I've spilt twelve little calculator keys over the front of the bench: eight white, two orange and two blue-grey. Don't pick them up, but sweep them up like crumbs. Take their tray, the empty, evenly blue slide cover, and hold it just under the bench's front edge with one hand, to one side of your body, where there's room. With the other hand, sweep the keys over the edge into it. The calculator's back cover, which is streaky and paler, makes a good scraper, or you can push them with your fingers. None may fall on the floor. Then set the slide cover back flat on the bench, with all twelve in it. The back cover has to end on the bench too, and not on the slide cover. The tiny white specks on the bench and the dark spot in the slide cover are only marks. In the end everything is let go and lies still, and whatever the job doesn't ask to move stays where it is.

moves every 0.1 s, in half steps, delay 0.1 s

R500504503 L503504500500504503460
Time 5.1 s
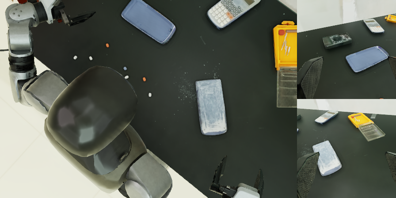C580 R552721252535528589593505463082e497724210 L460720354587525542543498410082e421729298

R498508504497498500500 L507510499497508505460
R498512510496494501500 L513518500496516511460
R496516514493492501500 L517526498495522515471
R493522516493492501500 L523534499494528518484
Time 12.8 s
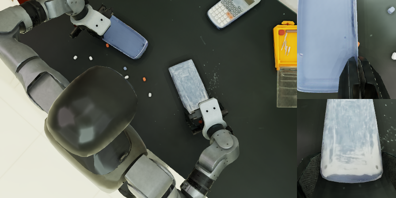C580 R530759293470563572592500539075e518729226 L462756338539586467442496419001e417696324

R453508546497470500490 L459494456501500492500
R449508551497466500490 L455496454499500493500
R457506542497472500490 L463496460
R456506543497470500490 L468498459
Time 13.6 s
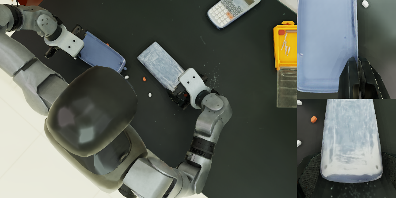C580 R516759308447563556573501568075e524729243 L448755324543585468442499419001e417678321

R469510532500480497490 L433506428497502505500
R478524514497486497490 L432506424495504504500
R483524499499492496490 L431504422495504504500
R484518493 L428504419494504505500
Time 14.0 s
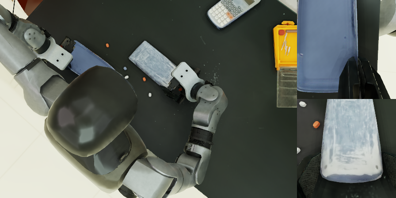C580 R511762311441564550566501575075e524729247 L440755315544585470441501419001e419675321

R480510483 L425502419492502507500
R475510474 L424502418492502507500
R473508468 L423502416492502507500
R474508467495498497490 L423502413492504507500
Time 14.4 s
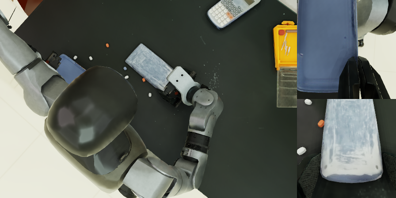C580 R509762308442563552566498576075e522730244 L432756305545584470440503420001e418675321

R474508467493498498490 L424504418492504509500
R474508467495498497490 L428506422492504509500
R483508465 L441516440492502509500
R490506464 L450524451492502509500
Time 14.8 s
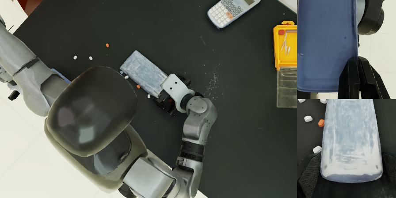C580 R505762303442564551566498576075e520731239 L424757295545584469439504421001e415678320

R505506466 L460532466492502509500
R518506469 L464534470491502511500
R525506471 L473532481491502511500
R529506472 L480530486491502511500
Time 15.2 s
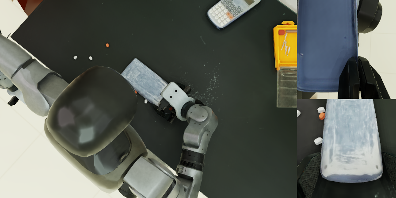C580 R506762298442564550564498576075e520730234 L423764293545584469439504421001e411684318

R529506472e517484480 L485520489492500509500
R529508472e519484479 L488510489492500509500
R529506472 L492502491492500509500
R528506474 L498502494494498508500
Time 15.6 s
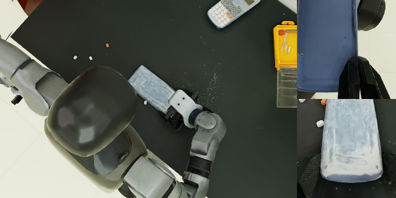C580 R511762293442565549564498577075e523728230 L423767294543584467437501422001e410686317

R531508471 L503498497495498507500
R531508471 L508498503
R531508471 L507498505
R532508470 L504500505
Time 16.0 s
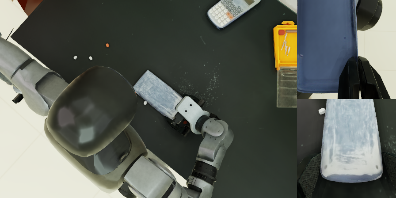C580 R515762288442564550564498577075e524726227 L424767294539585463436496423001e411685318

R532508470 L504500505503494497500
R533508471e518480484 L504500505503494497500
R533508471494504500490e520478486 L504500505503494497500
R529508470494502500490 L504500505503494497500
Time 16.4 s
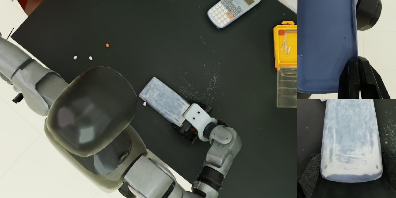C580 R520762283442564549564498577075e526724225 L424767294538585463436495423001e411685318

R524508469 L504500505503494497500
R523508465 L504500505503494497500
R513508460 L504500505503494497500
R502508459 L504500505503494497500
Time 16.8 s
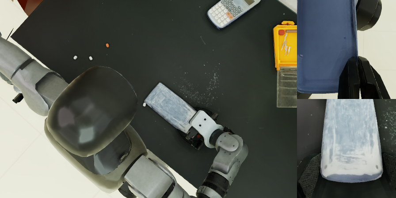C580 R524763279442564550564498577075e527721222 L424767294538585463436495423001e411685318

R490508461e495478467 L504500505503494497500
R482508463e495478467 L504500505503494497500
R476508466 L504500505503494497500
R473508468 L504500505503494497500
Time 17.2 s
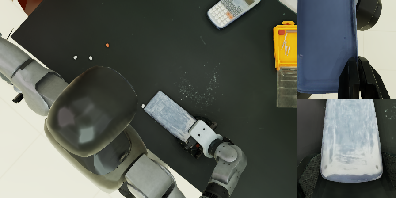C580 R522763273443565550565498576075e526718217 L424767294538585463436495423001e411685318

R470506481 L504500505503494497500
R468506490 L504500505503494497500
R470506505 L504500505503494497500
R471506515 L504500505503494497500
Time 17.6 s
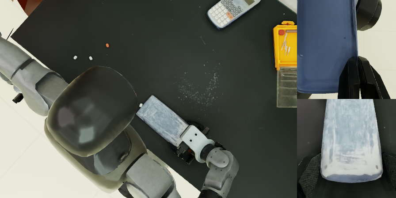C580 R517763270442565550565499576074e524717213 L424767294538585463436495423001e411685318

R470508520 L504500505503494497500
R470508523 L504500505503494497500
R470508523 L504500505503494497500
R470508520 L504500505503494497500
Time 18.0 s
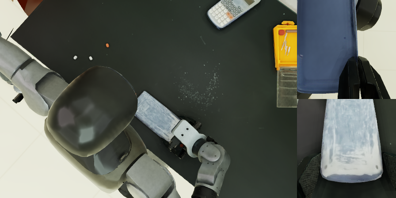C580 R512762274442564550564499576074e523718214 L424767294538585463436495423001e411685318

R470508520 L504500505503494497500
R470508520 L504500505503494497500
R471506522 L504500505503494497500
R470506520 L504500505503494497500
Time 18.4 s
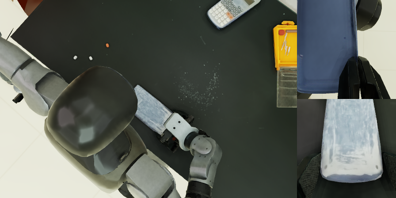C580 R507762279442564550565499576074e522721216 L424767294538585463436495423001e411685318

R469508522 L504500505503494497500
R469508522 L504500505503494497500
R469508522496500498490 L504500505503494497500
R470508520 L504500505503494497500
